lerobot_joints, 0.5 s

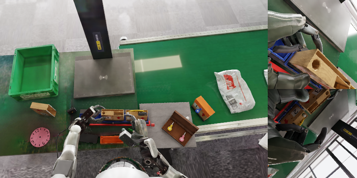R joints -14 0 47 -112 47 -12 31, 349 12 295, 38 80 -46, 88 -15 46, 62, tips 23 104 123, 22 176 123, 2 108 56, -15 114 66, -36 110 60. L joints -32 4 -6 -48 -16 -30 -23, 474 158 124, -4 -97 -26, -100 5 -1, 39, tips 21 -109 126, 23 -159 127, 2 -109 60, -15 -115 69, -37 -114 64. Camera 73 -34 1300, 43 -1 -90, -3 -100 -1
{"right_j1.pos": -13.8, "right_j2.pos": -0.1, "right_j3.pos": 46.6, "right_j4.pos": -112.3, "right_j5.pos": 46.5, "right_j6.pos": -12.1, "right_j7.pos": 31.2, "right_grip.pos": 68, "right_thumb_x.pos": 22.5, "right_thumb_y.pos": 104.0, "right_thumb_z.pos": 123.3, "right_index_x.pos": 22.3, "right_index_y.pos": 175.9, "right_index_z.pos": 123.4, "right_middle_x.pos": 1.8, "right_middle_y.pos": 107.6, "right_middle_z.pos": 56.2, "right_ring_x.pos": -14.9, "right_ring_y.pos": 114.3, "right_ring_z.pos": 65.7, "right_little_x.pos": -36.0, "right_little_y.pos": 109.9, "right_little_z.pos": 60.4, "left_j1.pos": -32.2, "left_j2.pos": 3.7, "left_j3.pos": -6.0, "left_j4.pos": -47.8, "left_j5.pos": -16.5, "left_j6.pos": -29.6, "left_j7.pos": -22.8, "left_grip.pos": 42, "left_thumb_x.pos": 21.1, "left_thumb_y.pos": -108.5, "left_thumb_z.pos": 125.8, "left_index_x.pos": 22.6, "left_index_y.pos": -158.5, "left_index_z.pos": 127.1, "left_middle_x.pos": 1.7, "left_middle_y.pos": -109.1, "left_middle_z.pos": 60.2, "left_ring_x.pos": -14.8, "left_ring_y.pos": -114.9, "left_ring_z.pos": 68.7, "left_little_x.pos": -36.9, "left_little_y.pos": -114.3, "left_little_z.pos": 64.4}

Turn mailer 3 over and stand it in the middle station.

{"right_j1.pos": -13.8, "right_j2.pos": -0.1, "right_j3.pos": 46.6, "right_j4.pos": -112.3, "right_j5.pos": 46.5, "right_j6.pos": -12.1, "right_j7.pos": 31.2, "right_grip.pos": 73, "right_thumb_x.pos": 22.5, "right_thumb_y.pos": 104.1, "right_thumb_z.pos": 123.3, "right_index_x.pos": 22.3, "right_index_y.pos": 175.5, "right_index_z.pos": 123.4, "right_middle_x.pos": 1.8, "right_middle_y.pos": 107.6, "right_middle_z.pos": 56.2, "right_ring_x.pos": -14.9, "right_ring_y.pos": 114.3, "right_ring_z.pos": 65.6, "right_little_x.pos": -36.0, "right_little_y.pos": 109.9, "right_little_z.pos": 60.4, "left_j1.pos": -32.6, "left_j2.pos": 3.8, "left_j3.pos": -6.2, "left_j4.pos": -45.8, "left_j5.pos": -16.7, "left_j6.pos": -28.7, "left_j7.pos": -24.9, "left_grip.pos": 0, "left_thumb_x.pos": 21.1, "left_thumb_y.pos": -108.3, "left_thumb_z.pos": 126.0, "left_index_x.pos": 22.6, "left_index_y.pos": -158.5, "left_index_z.pos": 127.1, "left_middle_x.pos": 1.7, "left_middle_y.pos": -109.1, "left_middle_z.pos": 60.1, "left_ring_x.pos": -14.8, "left_ring_y.pos": -114.9, "left_ring_z.pos": 68.7, "left_little_x.pos": -36.9, "left_little_y.pos": -114.3, "left_little_z.pos": 64.4}
